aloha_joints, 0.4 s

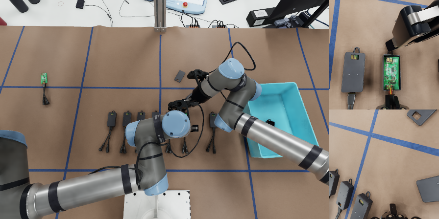R joints 40 -53 64 -35 136 55, 482 -124 16, -18 47 -86, 31 -81 -51, 0. L joints -17 -146 -72 -110 -94 -81, 375 -119 27, 16 -21 -96, -2 -98 21, 12. Camera 193 -21 796, 34 -1 -94, -1 -100 1
[-0.302, -2.549, -1.257, -1.925, -1.640, -1.413, 0.14, 0.695, -0.928, 1.115, -0.605, 2.376, 0.967, 0.01]

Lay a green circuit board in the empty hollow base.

[-0.313, -2.608, -1.213, -1.816, -1.672, -1.391, 0.00, 0.692, -0.928, 1.113, -0.606, 2.375, 0.969, 0.00]
